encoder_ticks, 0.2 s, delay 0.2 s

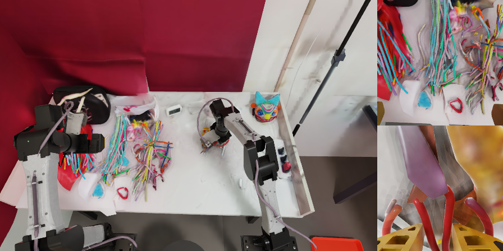R joints 20 137 116 -60 0 -106, 469 -137 26, 14 6 -99, 79 59 15, 23. L joints 13 77 99 -84 7 10, 276 355 309, 49 -1 -87, 1 -100 2, 94. Camera -107 -26 981, 56 3 -83, 2 -100 -2
2278,3603,3363,1362,2047,841,23,2196,2922,3173,1096,2130,2166,94

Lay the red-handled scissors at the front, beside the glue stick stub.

2277,3567,3420,1287,2051,845,20,2196,2922,3173,1096,2130,2166,94
